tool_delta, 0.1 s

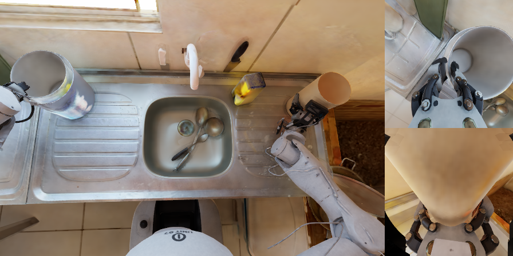R 546 767 288, 52 3 86, 86 -1 -52, 118. L -487 639 250, -37 78 50, 77 -5 64, 8. Camera 866, 8 97 21, 100 -8 0

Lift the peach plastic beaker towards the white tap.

R524500495502501498459 L502500498501499500518
